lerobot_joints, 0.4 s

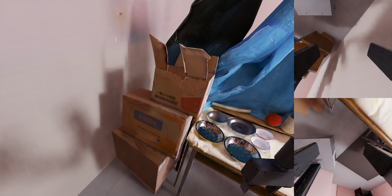R joints 137 -66 61 114 59 -137 -123, 364 -423 54, -1 -2 -100, -4 -100 2, 86. L joints -60 19 153 112 30 137 103, 327 483 331, 26 -4 -96, -3 100 -5, 86. Torso joints 467. Base. Head 0 32. Camera 143 2 598, 84 0 -55, 1 -100 2
{"right_j1.pos": 137.0, "right_j2.pos": -66.0, "right_j3.pos": 61.3, "right_j4.pos": 114.2, "right_j5.pos": 58.7, "right_j6.pos": -137.4, "right_j7.pos": -123.2, "right_grip.pos": 100, "left_j1.pos": -60.2, "left_j2.pos": 18.8, "left_j3.pos": 153.5, "left_j4.pos": 112.2, "left_j5.pos": 30.0, "left_j6.pos": 137.2, "left_j7.pos": 102.6, "left_grip.pos": 100, "t1.pos": 466.8, "forward.pos": 0.0, "left.pos": 0.0, "turn_left.pos": 0.0, "pan.pos": 0.0, "tilt.pos": 31.8}

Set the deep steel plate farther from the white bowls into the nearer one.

{"right_j1.pos": 137.0, "right_j2.pos": -66.0, "right_j3.pos": 61.3, "right_j4.pos": 114.2, "right_j5.pos": 58.7, "right_j6.pos": -137.4, "right_j7.pos": -123.2, "right_grip.pos": 100, "left_j1.pos": -60.2, "left_j2.pos": 18.9, "left_j3.pos": 153.5, "left_j4.pos": 112.2, "left_j5.pos": 30.0, "left_j6.pos": 137.2, "left_j7.pos": 102.6, "left_grip.pos": 100, "t1.pos": 466.8, "forward.pos": 11.9, "left.pos": 12.7, "turn_left.pos": 1.8, "pan.pos": 0.0, "tilt.pos": 31.9}
